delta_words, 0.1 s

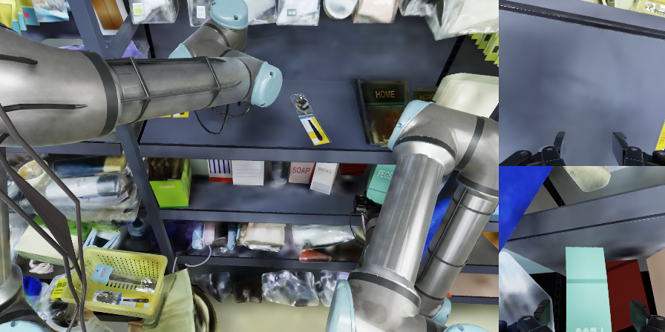R 396 855 637, 31 39 87, -94 0 33, 87. L -58 604 781, -7 95 30, -99 -3 -12, 55. Camera 958, 0 75 67, 100 0 0

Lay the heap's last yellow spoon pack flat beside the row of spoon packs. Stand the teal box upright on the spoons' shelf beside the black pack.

R right 0 open 1 L right 109 down 3 near 26 ccw 4 tipright 1 open 1
